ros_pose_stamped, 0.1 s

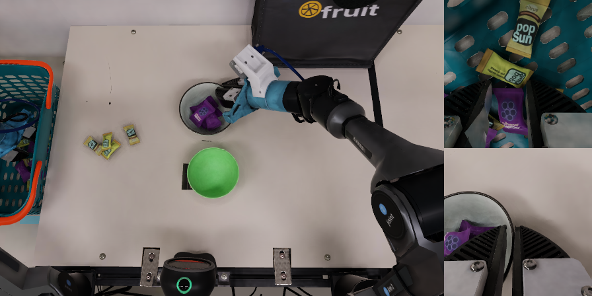R 429 -23 202, 39 65 -65, 76 -63 -18, 7. L 351 522 18, 9 7 -99, 86 -52 4, 33. Camera 109 -25 847, 27 1 -96, 0 -100 -1
right_pose: {position: {x: 0.4293, y: -0.0232, z: 0.2019}, orientation: {x: -0.836, y: -0.354, z: -0.338, w: 0.249}}
right_gripper: {position: 0.0070}
left_pose: {position: {x: 0.3507, y: 0.5221, z: 0.0176}, orientation: {x: -0.869, y: -0.492, z: -0.058, w: 0.010}}
left_gripper: {position: 0.0331}

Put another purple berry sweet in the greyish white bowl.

right_pose: {position: {x: 0.4293, y: -0.0230, z: 0.2020}, orientation: {x: -0.836, y: -0.354, z: -0.337, w: 0.249}}
right_gripper: {position: 0.0000}
left_pose: {position: {x: 0.3479, y: 0.5191, z: 0.0167}, orientation: {x: -0.871, y: -0.489, z: -0.053, w: 0.010}}
left_gripper: {position: 0.0326}
